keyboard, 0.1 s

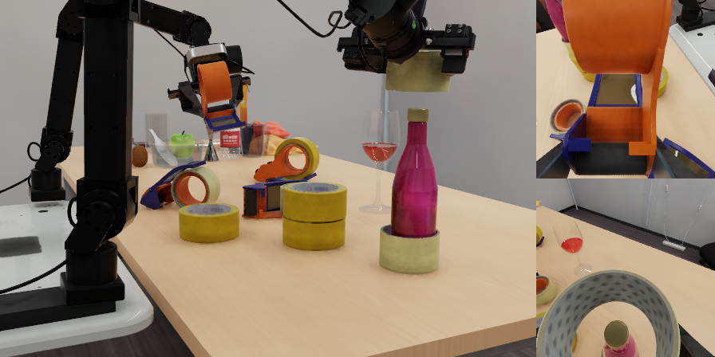R 203 5 843, 47 39 79, 86 3 -52, 85. L -100 86 1218, 27 51 -82, -96 17 -21, 60. Camera 288, 0 18 98, 100 0 0

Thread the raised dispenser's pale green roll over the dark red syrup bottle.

R> x41 L> x41
